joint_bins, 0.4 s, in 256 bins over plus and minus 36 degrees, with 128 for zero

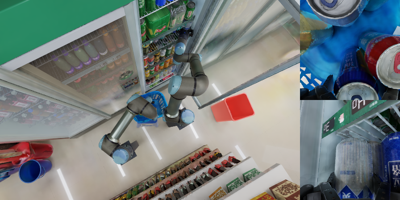R joints 54 -71 107 -196 -101 5, 644 -673 1291, 64 -69 -34, 73 68 0, 66. L joints 23 -15 101 -184 -85 -19, 372 -149 587, 14 -8 -99, 72 70 5, 77. Camera 49 18 2397, 18 -10 -98, -50 -87 0

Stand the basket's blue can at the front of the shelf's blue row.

128 131 130 123 128 128 90 128 128 128 128 128 128 71
